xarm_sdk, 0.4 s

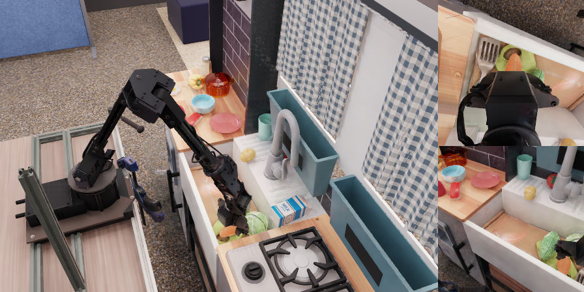R 282 -132 -25, 8 18 -98, -34 93 14, 44. Camera 55 -650 742, 25 69 -68, 94 -34 0
arm.set_servo_cartesian([282.3, -131.7, -24.6, 171.9, 7.7, -160.8])
arm.set_gripper_position(710)

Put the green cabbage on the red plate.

arm.set_servo_cartesian([319.7, -137.7, -4.6, 189.1, 22.9, -146.2])
arm.set_gripper_position(850)
